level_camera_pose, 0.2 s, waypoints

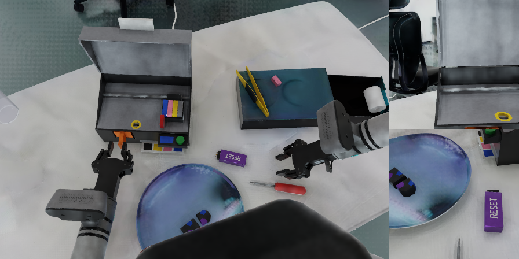R 211 669 218, -57 82 -1, 10 8 99, 36. L -181 640 247, 4 28 96, 100 0 -5, 27. Camera 725, 0 91 42, 100 0 0
R553667304443582499510508599036 L455660312504528596600500495027

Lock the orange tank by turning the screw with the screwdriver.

R560668300431573503513509599036 L455660312504528596600500495028
